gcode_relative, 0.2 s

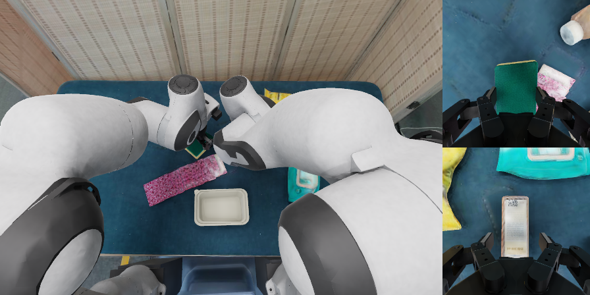R 451 -163 85, -6 -29 -96, -98 21 0, 71. L 470 45 86, 0 -1 -100, -70 -71 1, 59. Camera 125 -34 867, 38 0 -93, -4 -100 -1

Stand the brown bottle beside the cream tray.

T1 G91 G1 X-0.8 Y-5.4 Z-26.4 A-0.2 B0.2 C-0.3 S70.8
T2 G91 G1 X0.0 Y0.0 Z0.0 A0.0 B0.0 C0.0 S58.3
